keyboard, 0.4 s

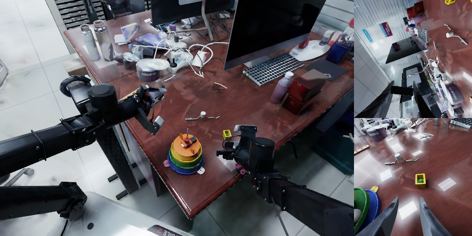R 201 587 386, -19 49 85, 97 21 10, 37. L -48 394 440, 77 10 62, -32 92 24, 33. Camera 654, 0 75 66, 100 0 0

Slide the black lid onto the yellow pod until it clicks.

R> d7 f22 w14 l6 x1 L> x32
